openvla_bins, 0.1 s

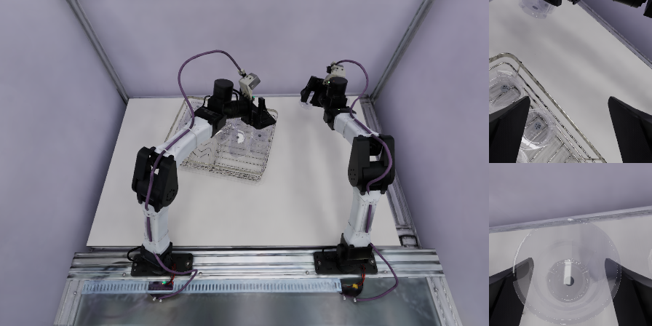R 270 -278 1067, -14 -65 75, 96 10 28, 80. L 73 -165 932, 88 -19 44, 47 48 -74, 85. Camera 948, -2 -51 -86

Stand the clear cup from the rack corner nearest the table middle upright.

131 133 144 129 135 124 174 126 129 136 142 118 149 241
